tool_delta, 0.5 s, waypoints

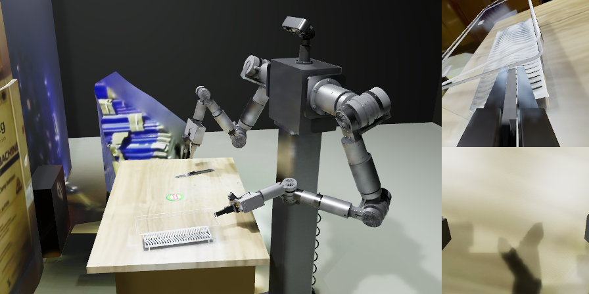R -160 800 2101, -27 96 -11, -36 0 93, 80. L -11 795 1469, -91 23 -35, -25 38 89, 0. Camera 867, 0 34 94, 100 0 0

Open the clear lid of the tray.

R500500500500500500500 L519484499511509508500
